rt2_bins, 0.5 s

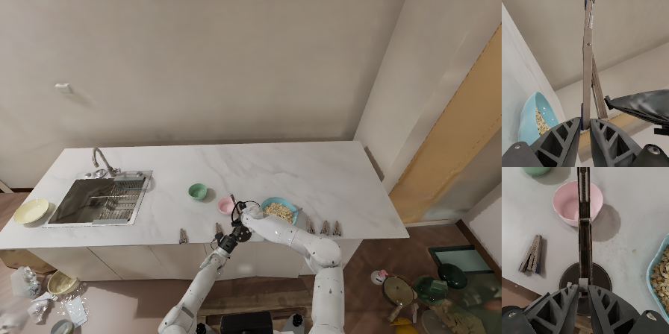R 605 0 167, 50 20 -84, 34 -94 -2, 7. L 599 0 124, 75 -63 23, -40 -15 90, 7. Camera -65 -10 1250, 69 -4 -72, -8 -100 -2

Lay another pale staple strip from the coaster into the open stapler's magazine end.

0 129 126 127 128 128 128 245 128 129 127 128 128 128 255
